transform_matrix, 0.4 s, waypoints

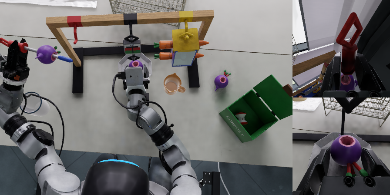R 398 22 77, 91 12 -40, 14 -99 2, 47. L 356 309 286, 72 -29 63, -58 26 78, 18. Camera 86 -43 927, 24 2 -97, 10 -100 0
right matrix: 0.397 0.142 0.907 0.398 0.072 -0.990 0.124 0.022 0.915 0.016 -0.403 0.077; gripper: 0.047
left matrix: 0.383 -0.576 0.722 0.356 0.924 0.255 -0.286 0.309 -0.020 0.777 0.630 0.286; gripper: 0.018

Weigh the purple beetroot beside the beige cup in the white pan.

right matrix: 0.368 0.141 0.919 0.405 0.062 -0.990 0.127 0.024 0.928 0.011 -0.373 0.087; gripper: 0.003
left matrix: 0.376 -0.572 0.729 0.357 0.926 0.251 -0.282 0.311 -0.021 0.781 0.624 0.286; gripper: 0.001
